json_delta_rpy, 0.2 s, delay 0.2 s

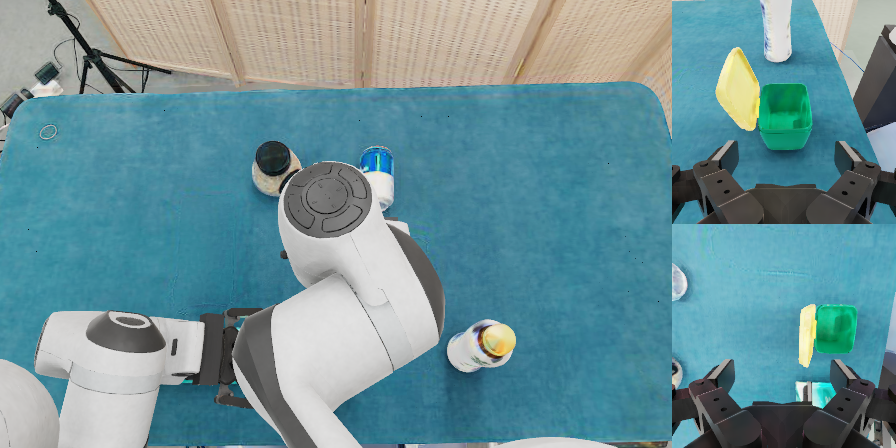R 412 35 217, 2 2 -100, -100 -9 -3, 85. L 317 116 97, 4 -80 -60, -100 -5 0, 85. Camera 256 1 884, 35 5 -94, 7 -100 -3

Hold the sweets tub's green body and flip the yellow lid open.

{"right": {"rotation": {"roll": -0.1, "pitch": 0.1, "yaw": -0.2}, "grip": 0.99}, "left": {"position": {"x": -0.3, "y": 0.0, "z": 0.2}}}
